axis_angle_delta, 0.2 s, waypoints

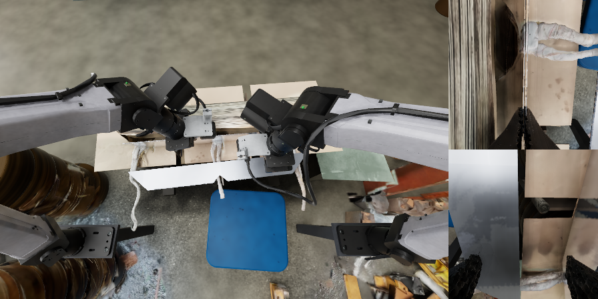R 229 -127 575, 13 -2 -99, 99 9 13, 76. L 277 98 568, 13 -29 -95, -99 -9 -11, 4. Camera 57 3 1065, 35 0 -94, -1 -100 0

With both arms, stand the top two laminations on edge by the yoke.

right position: 1.0 0.7 -0.4; rotation: 0.79 -0.50 0.36 1.6; gripper: 7.6
left position: 0.1 -0.4 -0.3; rotation: -0.58 -0.15 -0.80 1.4; gripper: 0.0
